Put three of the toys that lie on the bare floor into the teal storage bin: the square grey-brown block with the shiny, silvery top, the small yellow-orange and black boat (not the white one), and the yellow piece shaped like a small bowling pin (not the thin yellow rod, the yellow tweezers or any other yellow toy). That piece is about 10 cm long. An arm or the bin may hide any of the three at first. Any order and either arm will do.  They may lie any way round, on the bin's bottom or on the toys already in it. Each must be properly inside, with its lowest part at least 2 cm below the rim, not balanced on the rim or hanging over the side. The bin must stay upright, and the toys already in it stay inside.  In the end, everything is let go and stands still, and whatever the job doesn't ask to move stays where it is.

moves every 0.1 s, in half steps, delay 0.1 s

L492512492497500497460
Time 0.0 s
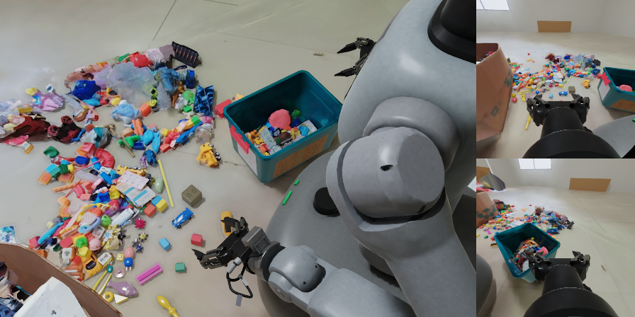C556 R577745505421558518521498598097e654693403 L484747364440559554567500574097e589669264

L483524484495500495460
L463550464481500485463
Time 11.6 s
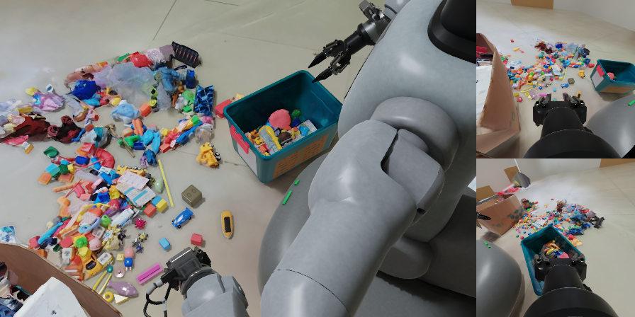C556 R554740487427566480492521597075e658688426 L470740348468574559581490557037e498611250

R395522415481446491500e451468653
R403528415492444492500
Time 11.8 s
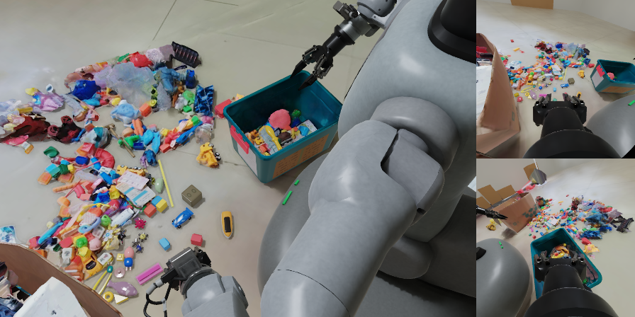C556 R542741478434565462475529592075e653687441 L470740348468574559581490557037e498611250

R400526410503446497500
R398524412512450501500e406498572
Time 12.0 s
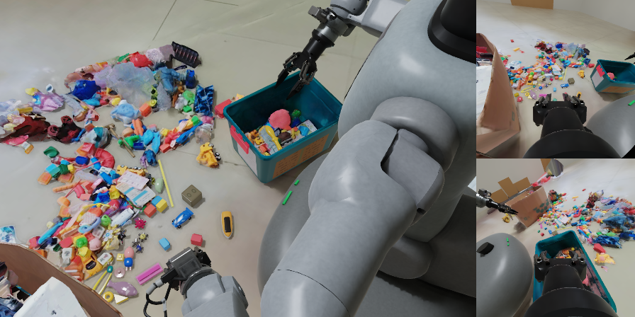C556 R532743470444565449458530586075e645686453 L470740348468574559581490557037e498611250

R395522409521456505500e417496556
R398524412532458506500
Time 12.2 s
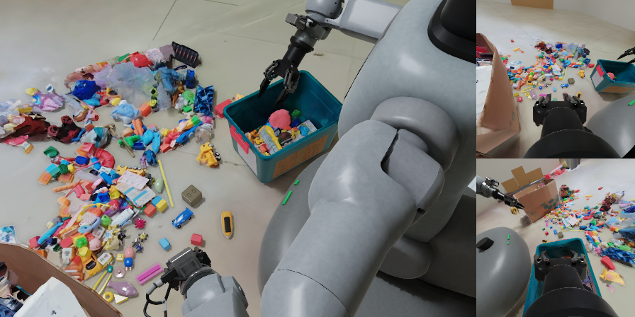C556 R521745462451568445445525580075e635686459 L470740348468574559581490557037e498611250

R395520405536466503500
R388514401536472503500
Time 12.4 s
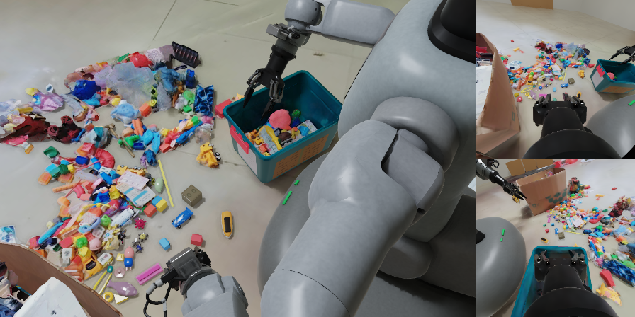C556 R511748455457574448435514574075e627687462 L470740348468574559581490557037e498611250

R387512399533478500500e394512505
R388514401530484497500e381510498
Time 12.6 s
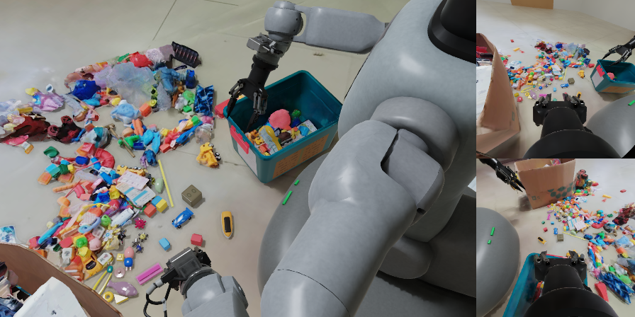C556 R499749447461581456429505570075e617688462 L470740348468574559581490557037e498611250

R395534405525490492500
R401554406519496488500
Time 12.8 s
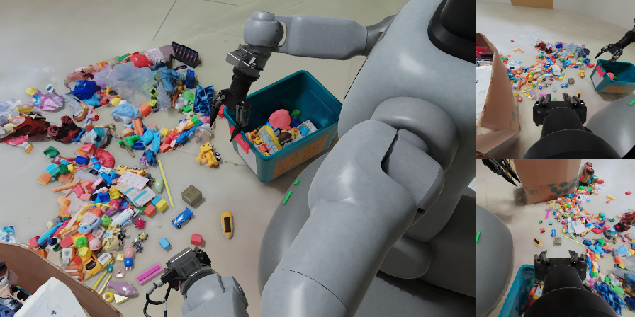C556 R488751439464586463426498568075e605689462 L470740348468574559581490557037e498611250

R425590426513500487500
R444614443510500486500
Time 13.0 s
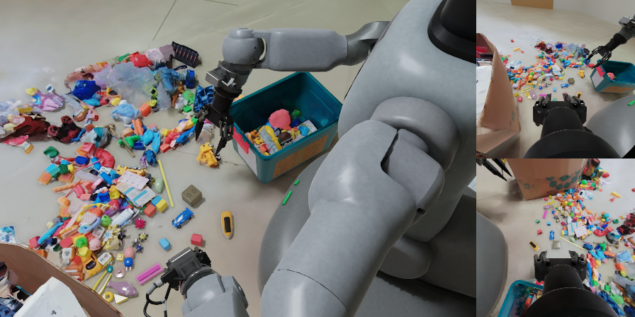C556 R479757432468589469426497567075e594691458 L470740348468574559581490557037e498611250

R476620470505502487500
R490604483504502491500e460518443
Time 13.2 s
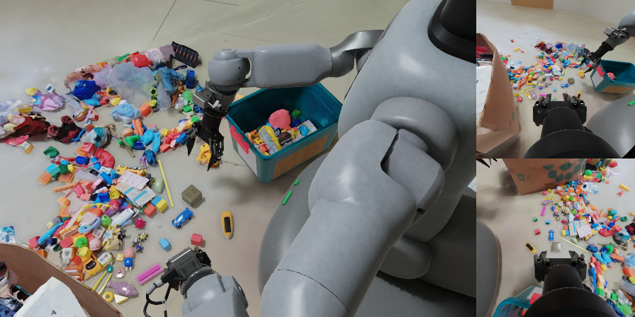C556 R474769427471592472426498568075e586693452 L470740348468574559581490557037e498611250

R503578497502504492500e477514457
R502552492499504494500
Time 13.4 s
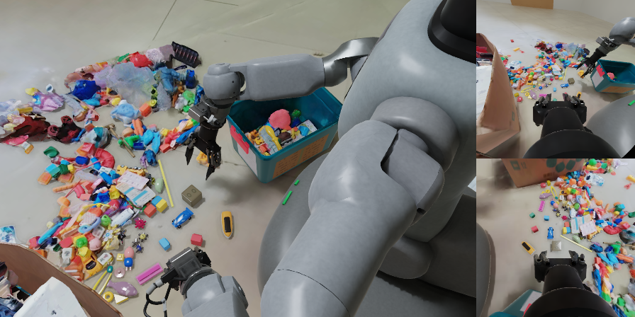C556 R474778427474593474427498568075e583694448 L470740348468574559581490557037e498611250

R498522500
R498506500
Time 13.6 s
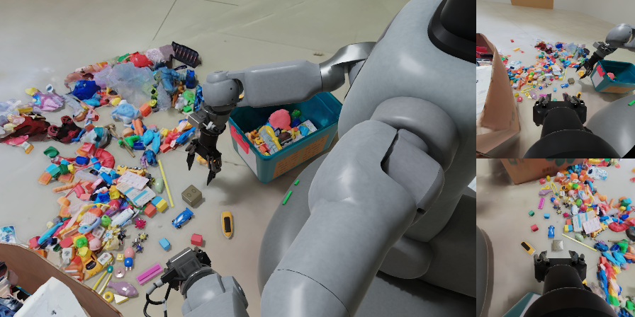C556 R474782426475593474427500569075e581695446 L470740348468574559581490557037e498611250

hold
hold
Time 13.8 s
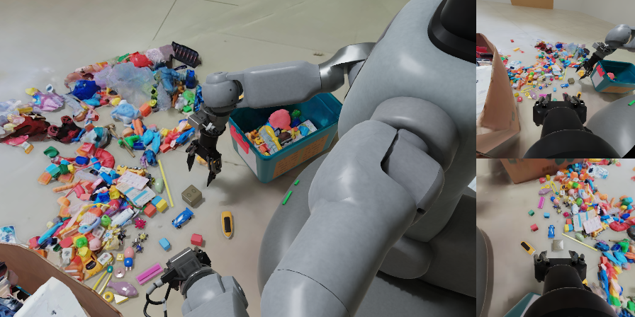C556 R474783426476593474428500569075e581695445 L470740348468574559581490557037e498611250

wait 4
R493518496
R485534492
R481556483
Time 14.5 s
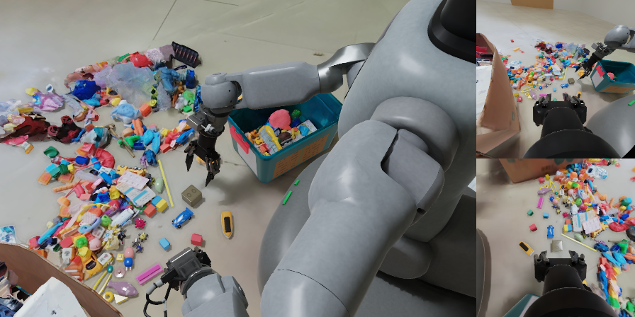C556 R473785426475593475427499569075e580695444 L470740348468574559581490557037e498611250

R478568480
R483566477
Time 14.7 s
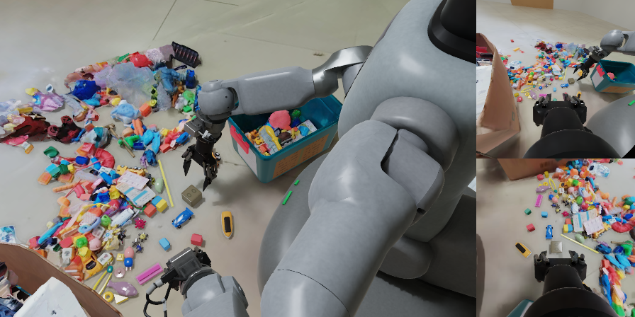C556 R470790425475593475427499568075e576695441 L470740348468574559581490557037e498611250

R488554481
R493538486498500500490
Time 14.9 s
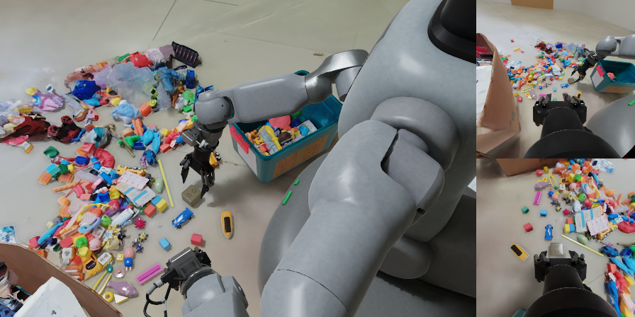C556 R469797423475594475427499568075e572694438 L470740348468574559581490557037e498611250

R496526491498500500490
R497514495498502500460e486490507
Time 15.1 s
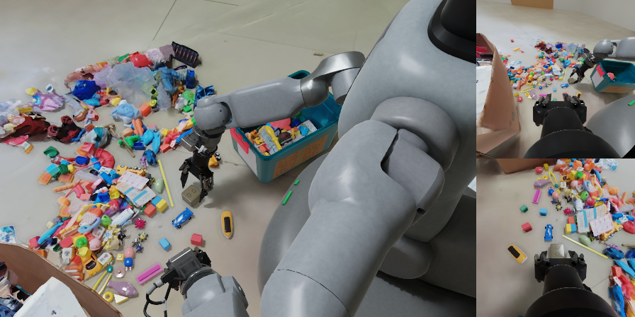C556 R468800422475593475427499568070e570693436 L470740348468574559581490557037e498611250

R497506497498502500460e490490514
R505504505502498499460
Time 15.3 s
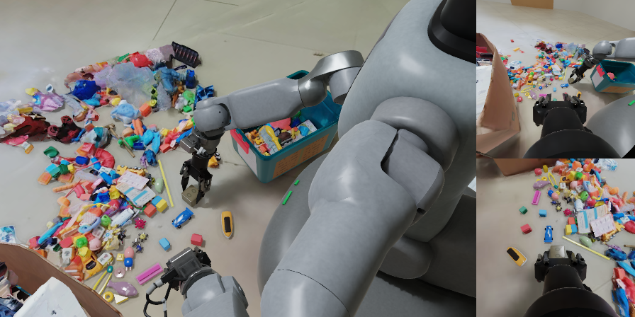C556 R467801421474593473428500569051e568693436 L470740348468574559581490557037e498611250

R509506506502500499460
R507506504500500498460
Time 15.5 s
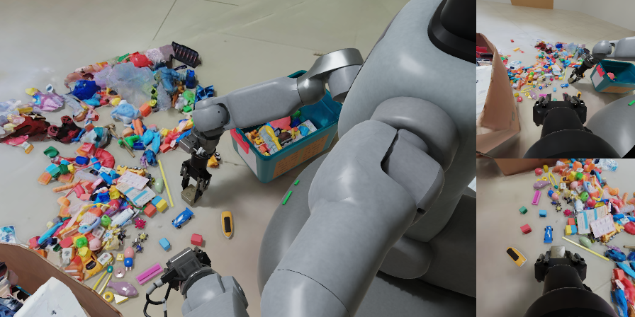C556 R466801421475593474427499568046e568692437 L470740348468574559581490557037e498611250

R508506502500500498460
R508506502
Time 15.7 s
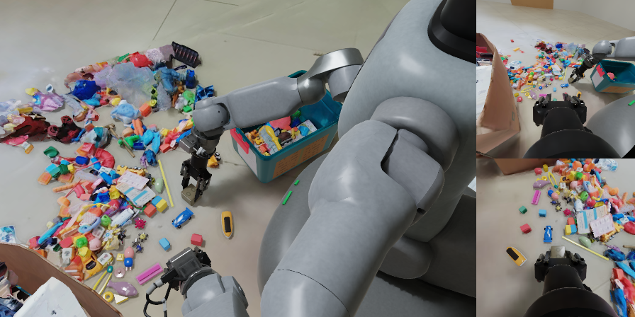C556 R466801421475593474427499568046e568692437 L470740348468574559581490557037e498611250

R508506502
R508506502
R508506502
R508506502
R508506502
R508488502
R508472502
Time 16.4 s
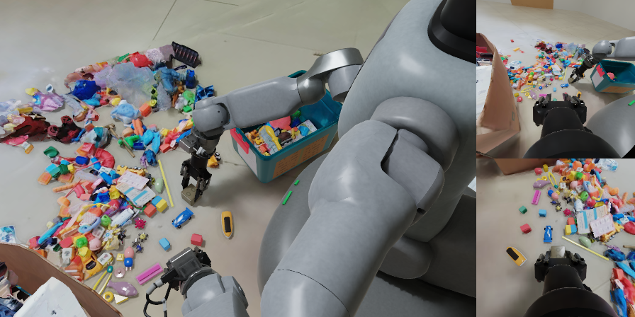C556 R467800421475593474427500569046e568692438 L470740348468574559581490557037e498611250

R500430500
R493398496
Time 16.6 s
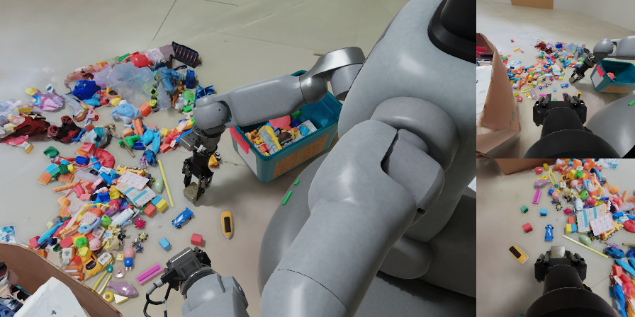C556 R469797422477594475428501569046e570692440 L470740348468574559581490557037e498611250

R490370498492492506490
R494358499488486507490
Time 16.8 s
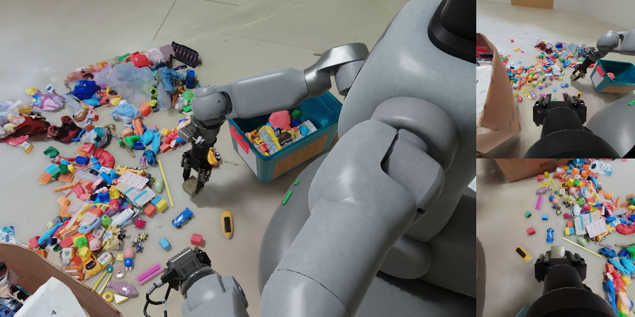C556 R469787421477593473427502568046e573692444 L470740348468574559581490557037e498611250

R507354520486484509490
R521358526486484509490
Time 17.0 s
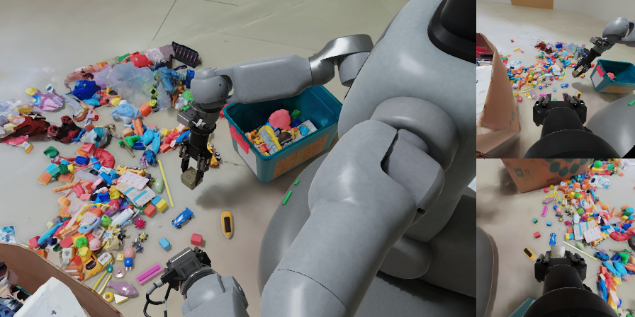C556 R469773420477592467423504564046e576690450 L470740348468574559581490557038e498611250

R546376548489486512490
R560386558490488514490
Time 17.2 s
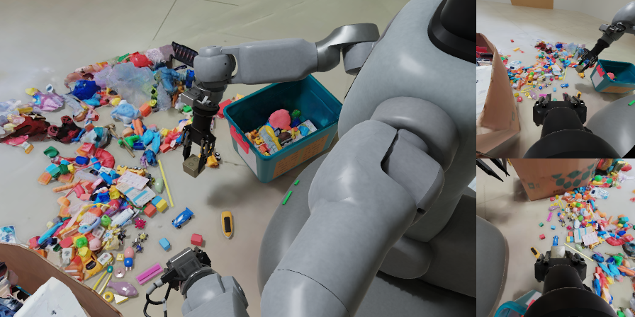C556 R473760423477589461420505559046e580688457 L470740348468574559581490557038e498611250

R585416574497498514490
R595434583501504515490
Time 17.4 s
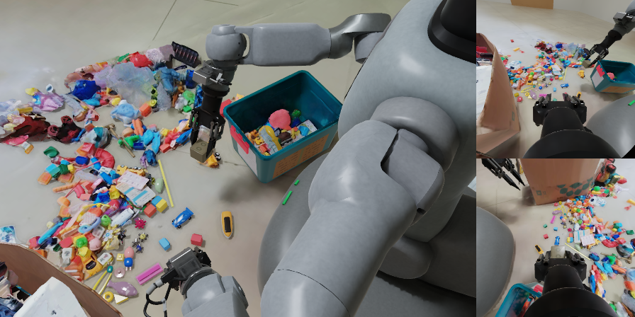C556 R479750429474587458418503557046e589686463 L470740348468574559581490557038e498611250

R605448583505512512490e646470550
R604452589510520511490e649462540
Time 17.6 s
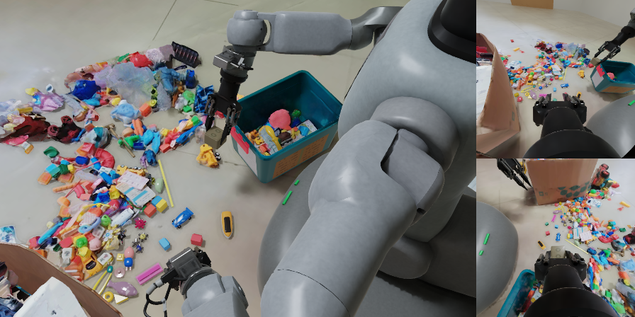C556 R489745436470586458419500559046e602684468 L470740348468574559581490557038e498611250

R610468588510526502490
R612482589509530496490
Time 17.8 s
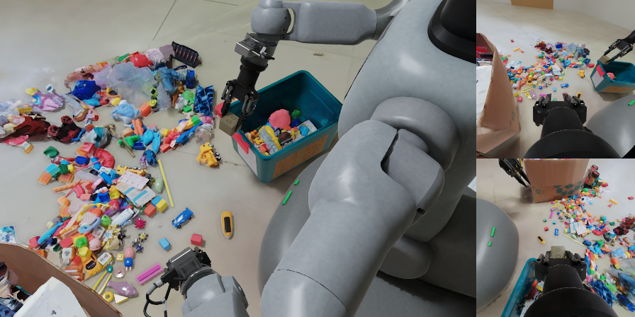C556 R500742444465586463424497565046e616681471 L470740348468574559581490557038e498611250

R594524578511532490490
R581564565508530485490
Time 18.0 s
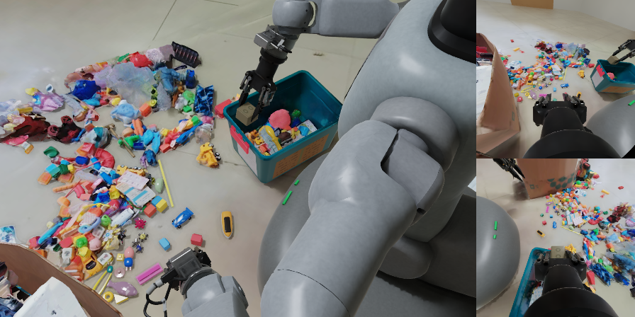C556 R511743453463588470432496573046e628678472 L470740348468574559581490557038e498611250

R551604535504526484490
R523624522503526486490e490598389
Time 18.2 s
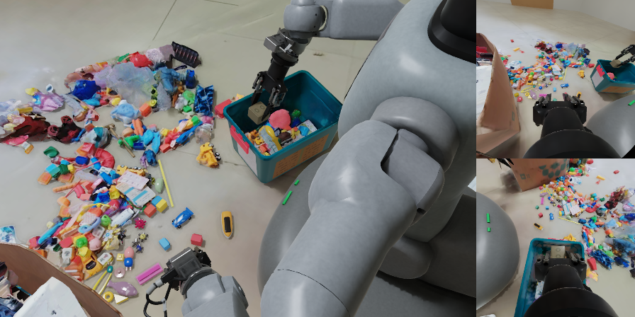C556 R518751459466591477439497579046e633679468 L470740348468574559581490557038e498611250

R497622489495518495490e473588397
R488614483494508501490
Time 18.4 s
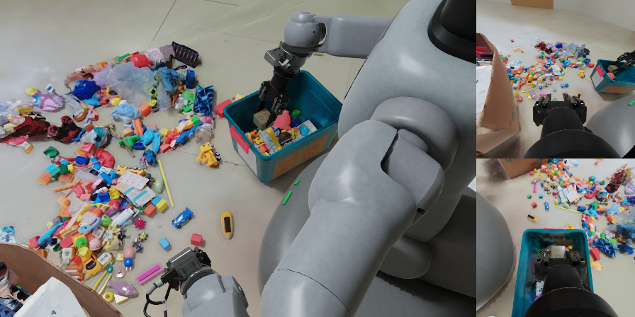C556 R521764461469593481445499584046e633687458 L470740348468574559581490557038e498611250

R493594494
R499580494
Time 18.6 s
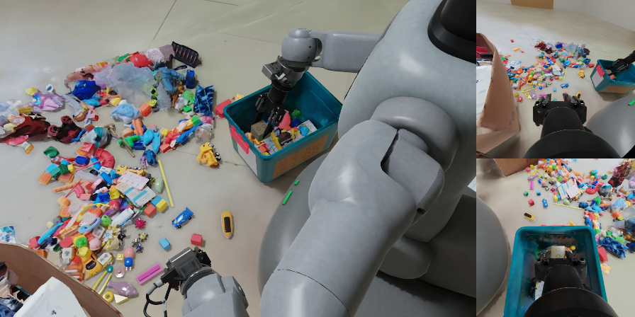C556 R519775460468593481447499585046e630692452 L470740348468574559581490557038e498611250

R499554494e482524463
R499534496e484522465
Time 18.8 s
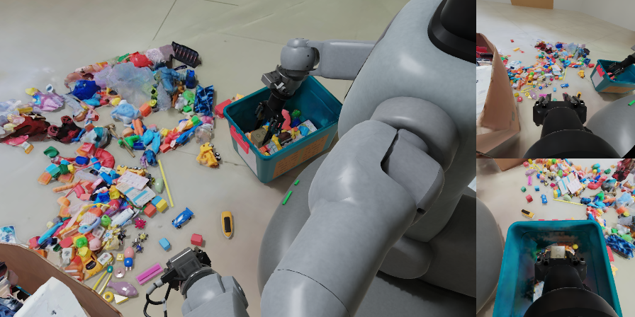C556 R520782460468593481447499585046e629694450 L470740348468574559581490557038e498611250

R493512494498502501520
R496506499500502500520
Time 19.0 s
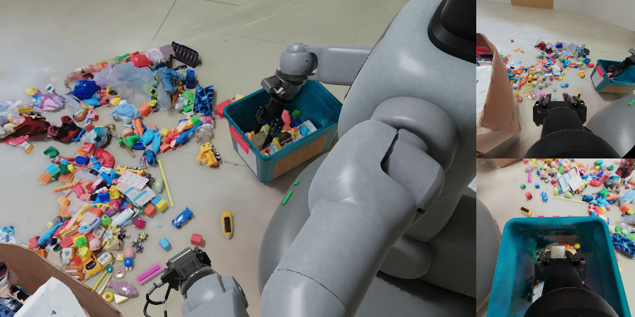C556 R519784460468593481447500585046e627696447 L470740348468574559581490557038e498611250

R500504498500500500517
R499500498500500500506
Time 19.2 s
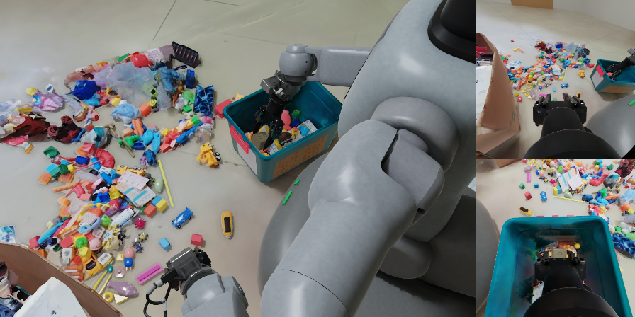C556 R519785460468593481448500585061e627696446 L470740348468574559581490557038e498611250

Re498504491
hold
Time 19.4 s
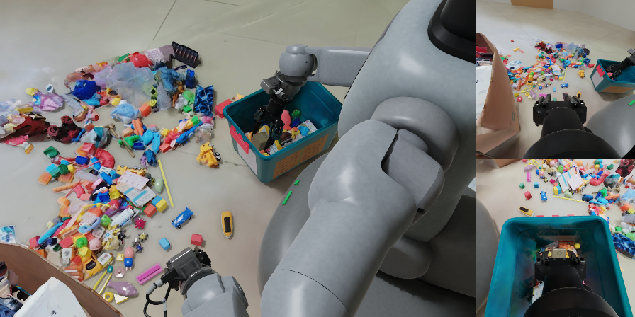C556 R520785460469593481447500585064e627696446 L470740348468574559581490557038e498611250

R497498497
hold
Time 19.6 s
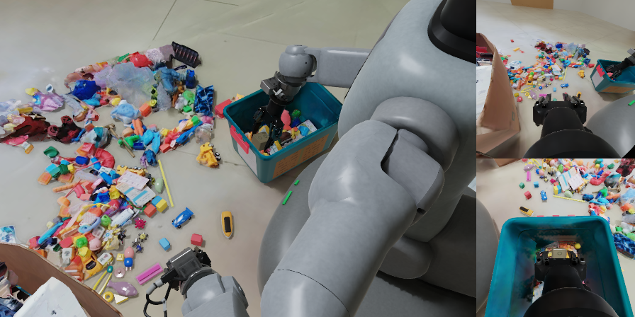C556 R519785460469593481447500585064e627697445 L470740348468574559581490557038e498611250

hold
hold
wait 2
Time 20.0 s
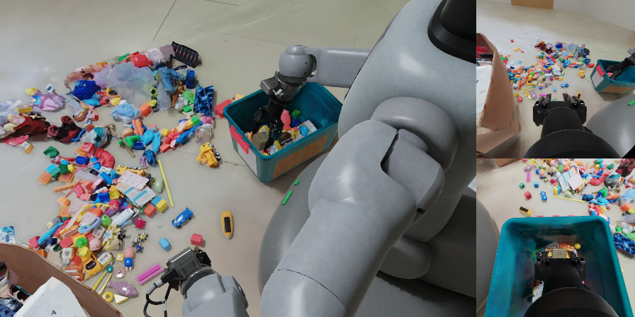C556 R519785460469593481448500585064e627697445 L470740348468574559581490557038e498611250

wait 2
R500478500
R500460500
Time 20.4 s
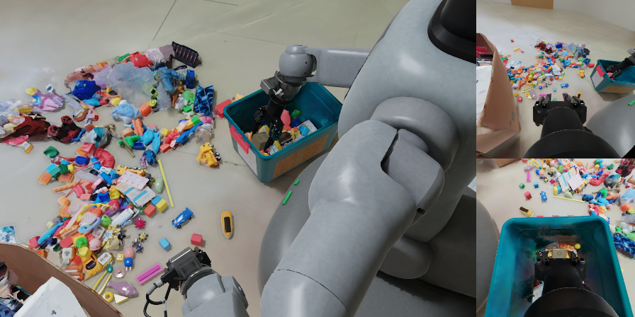C556 R519785459469593481448500585064e627697445 L470740348468574559581490557038e498611250

R497418503
R499388504e514488518
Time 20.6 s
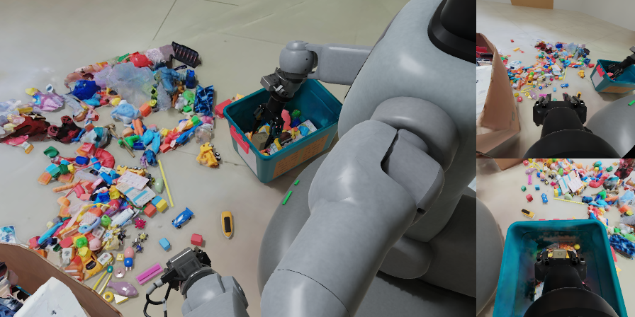C556 R519782459469593480448500585064e627696446 L470740348468574559581490557038e498611250

R489366495500478510500e512478534
R482364481496460516500
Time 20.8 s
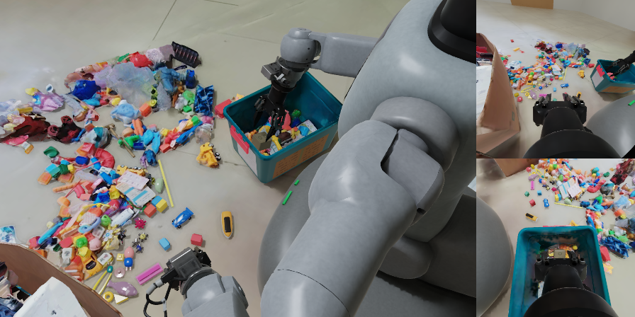C556 R520769458469593478445501584064e629694449 L470740348468574559581490557038e498611250

R468392453500448516500
R455420423502440517500
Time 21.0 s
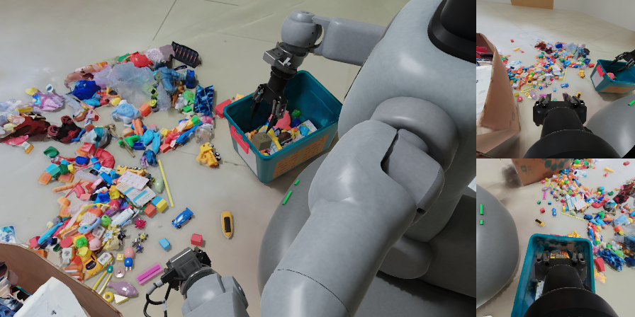C556 R518756455468591472433499574064e629692453 L470740348468574559581490557038e498611250

R450466385502436507500e427480556
R445494380507438498500e397480553
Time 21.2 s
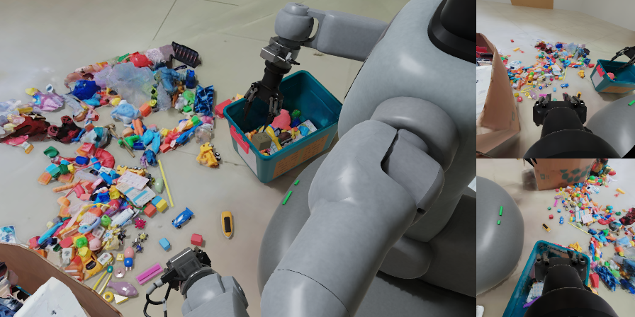C556 R513749446470589466419495558064e623690458 L470740348468574559581490557038e498611250

R452522375511440488500
R449528370510444484500
